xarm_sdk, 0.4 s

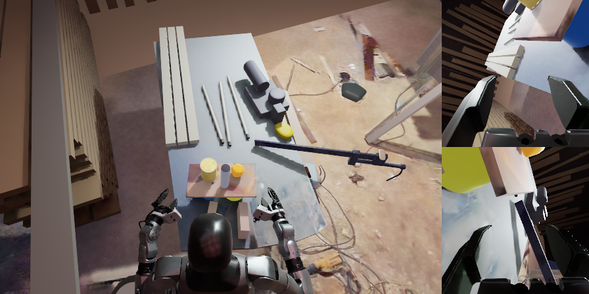R 298 -208 123, 93 26 -27, 34 -30 89, 59. L 282 180 135, 92 -35 -20, -34 -42 -84, 59. Camera -88 -6 1096, 53 -1 -85, 1 -100 2
right.set_servo_cartesian([297.8, -207.6, 122.6, 106.8, -21.5, 99.6])
right.set_gripper_position(613)
left.set_servo_cartesian([282.3, 179.6, 134.5, -103.4, -30.1, -103.9])
left.set_gripper_position(613)

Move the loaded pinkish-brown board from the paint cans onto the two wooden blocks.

right.set_servo_cartesian([336.7, -185.0, 117.8, 91.5, -1.4, 134.4])
right.set_gripper_position(540)
left.set_servo_cartesian([323.7, 137.2, 119.7, -91.2, -2.7, -132.0])
left.set_gripper_position(517)
